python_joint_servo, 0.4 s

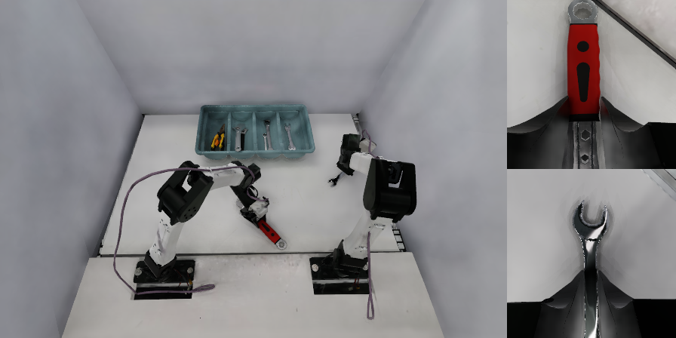R joints -9 108 61 -9 25 32, 404 -429 18, 43 -51 -75, -76 -65 0, 14. L joints -44 125 80 -57 60 101, 163 -35 20, -68 -55 -49, -65 76 4, 34. Camera -109 9 852, 53 -2 -85, -2 -100 1
right.servo_j([-0.163, 1.890, 1.061, -0.154, 0.442, 0.558])
right.gripper.move(0.014)
left.servo_j([-0.774, 2.175, 1.391, -0.996, 1.050, 1.757])
left.gripper.move(0.034)

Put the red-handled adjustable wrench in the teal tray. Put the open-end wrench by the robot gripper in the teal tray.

right.servo_j([-0.163, 1.878, 1.059, -0.171, 0.444, 0.554])
right.gripper.move(0.000)
left.servo_j([-0.774, 2.175, 1.398, -0.998, 1.062, 1.768])
left.gripper.move(0.000)
